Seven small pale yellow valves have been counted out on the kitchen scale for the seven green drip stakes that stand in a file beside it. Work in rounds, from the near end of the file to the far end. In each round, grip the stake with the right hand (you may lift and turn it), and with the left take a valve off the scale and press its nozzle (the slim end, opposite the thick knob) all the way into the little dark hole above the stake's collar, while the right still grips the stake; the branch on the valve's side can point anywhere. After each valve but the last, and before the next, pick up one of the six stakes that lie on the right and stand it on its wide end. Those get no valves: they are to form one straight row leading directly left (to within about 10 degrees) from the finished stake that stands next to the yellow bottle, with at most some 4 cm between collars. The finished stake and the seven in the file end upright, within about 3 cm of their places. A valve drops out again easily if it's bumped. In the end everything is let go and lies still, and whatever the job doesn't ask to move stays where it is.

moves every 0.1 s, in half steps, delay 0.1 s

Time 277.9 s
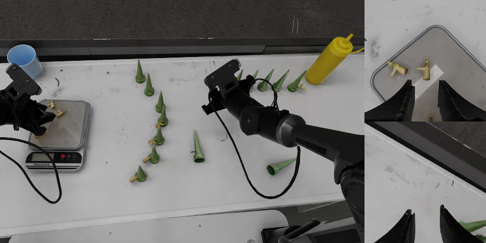C563 R533651356475560576580469551026 L427660334537583541573501432025

R435514485465456485500
R435520481465454485500
R437526479465454489500
R439524478464454493500
R444524476464452497500
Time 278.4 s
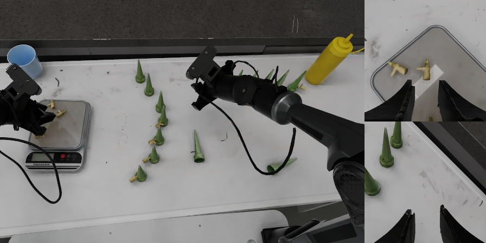C563 R521649355462573556559472576026 L427660334537583541573501432025

R444522474464452501500
R444520472466452504500
R442516470468450506500
R444514466469450510500
R448512464469452512500
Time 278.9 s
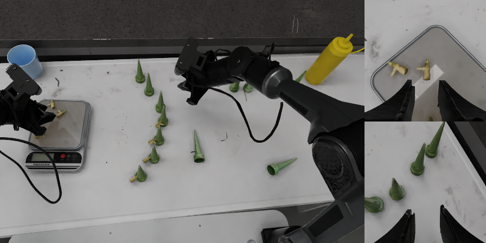C563 R511650355449579533533482593026 L427660334537583541573501432025

R459510463473462512500
R463508463473466512500
R467504461475470512500
R467502461475470514500
R467500459475470514500
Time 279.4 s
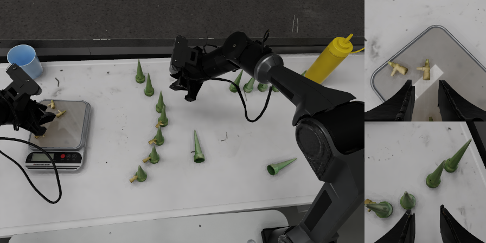C563 R505651355442579518514488598026 L427660334537583541573501432025

R467498459477470514505
R467496457477470514505
R473496458477474514500
R479494458477482512500
R485494459477486510500
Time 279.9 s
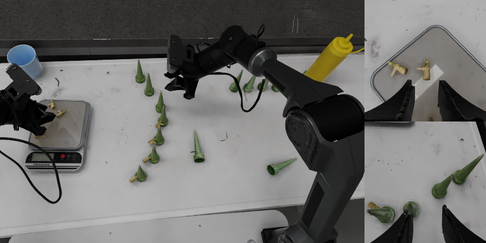C563 R502652355438578508501491600031 L427660334537583541573501432025

R485492459479490511500
R485492459479490511500
R487492459479490511500
R489494461481490509500
R492496467486490505500
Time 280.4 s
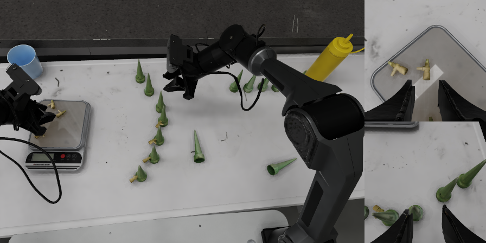C563 R501651353435576504500494600031 L427660334537583541573501432025

R494498475490492503500
R497498482492494501500
R499500490
R500500494
hold
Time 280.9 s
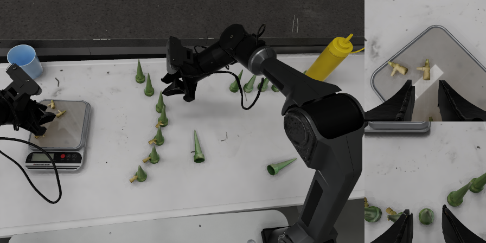C563 R500651350434575498496500600031 L427660334537583541573501432025

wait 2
R498512500 L502504502
R496522500 L504508502
R492540499 L507518509
R490550499 L511524511500502498500
R490546499 L513522509
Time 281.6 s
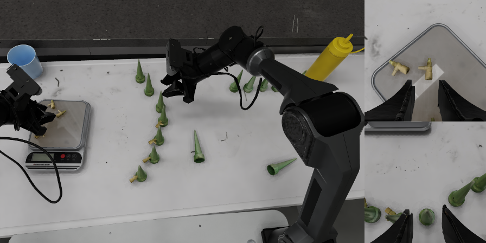C563 R500654350434575497496500600031 L427662335537583541574501433025

R488542497 L514520507
R490536495 L514518507
R490534495 L514516507
R492530493 L514514505
R492522493 L512510501
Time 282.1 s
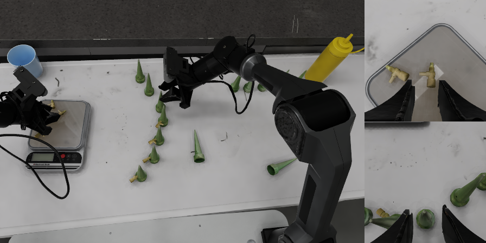C563 R498661351433575498497500600031 L428666337537583541574500432025

R494520494 L512508501
R494522494 L512508499
R495524492 L512510499
R495524492 L512508499
R495518492 L510506497
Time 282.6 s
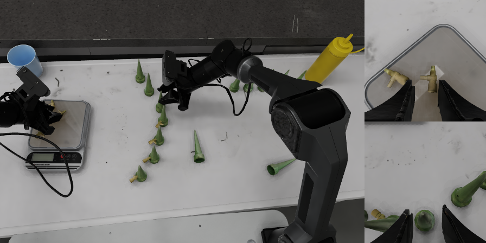C563 R498664351433574498497500600031 L429667338537583542574501433025

R497512492 L510504495
R497508492 L510502495
R499506492 L510502495
R499504492 L508502495
R498502496 L508502495
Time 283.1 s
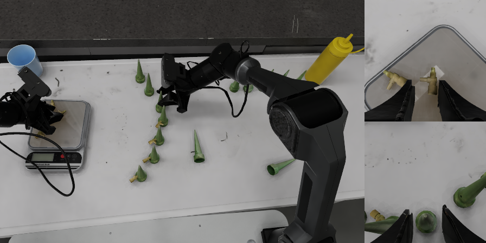C563 R497666350434575498497500600031 L429668338537583542574501432025

L506502494
L504502496
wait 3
R504494500
R506490500
R516472501502502502500
R526454500
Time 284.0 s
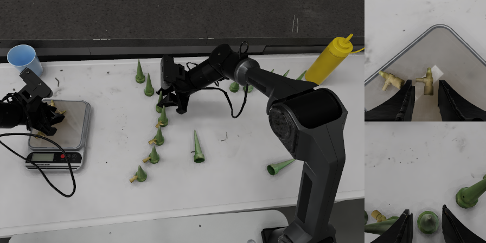C563 R497666350434575498497500600031 L430668338538583541573500432025

R540436501506508502500
R548428501508514501500
R542442499500522496500
R530458500493528489500
R516480501485534483500
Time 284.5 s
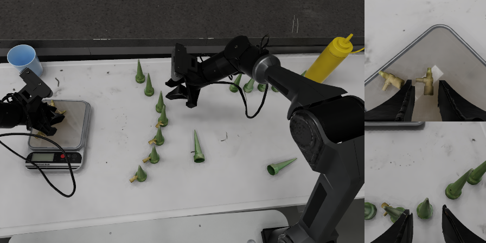C563 R503654350433574505504496600031 L430668338538583541573500432025

R506492500480538478500
R498496504480540478500
R493492508483542479500
R493490510487544479500
R495490512491546479500
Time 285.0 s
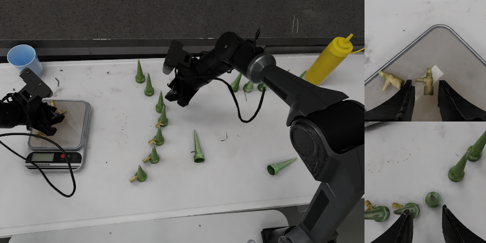C563 R503653347447584507528510595031 L430668338538583541573500432025

R495488514493548481496
R495488516497548484500
R495486518501548484500
R495486520503548484500
R494484522507550486500
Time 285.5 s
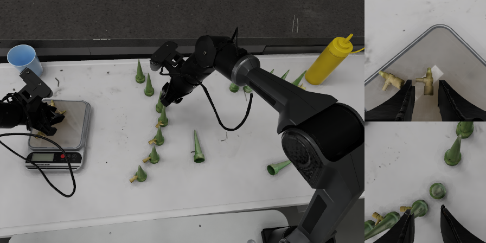C563 R502654345462592511557513581028 L430668338538583541573500432025

R494484522511550489500
R496486522513550489500
R494482526517550491500
R494478530521548493500
R494478532522546496500
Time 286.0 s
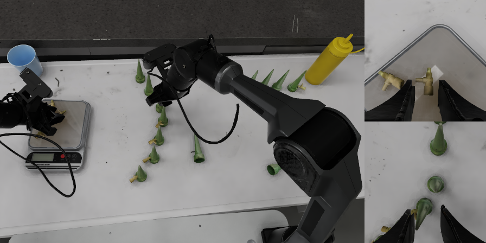C563 R500654344478595520582507557028 L430668338538583541573500432025

R494478532522538498500
R494478534522530500500
R496480534520516499500
R498480534520506499500
R498482534518500499500
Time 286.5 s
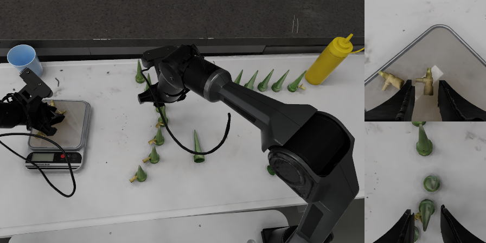C563 R499654343486595528593503537028 L430668338538583541573500432025

R498482534518498499500
R498482534518498499500
R498482534518496499500
R498484530514496501500
R498488522510498501500
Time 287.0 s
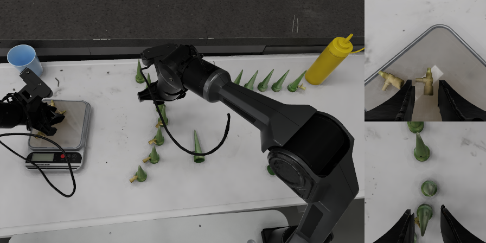C563 R499653345486594532593501537028 L430668338538583541573500432025

R499492512
R503496508
R502500504
hold
hold
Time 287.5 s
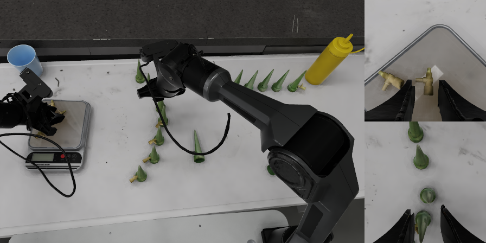C563 R499651347486593535593500538028 L430668338538583541573500432025

R502510504
R502518506
R499534508
R499546508
R502544504
R504544502
R504538500
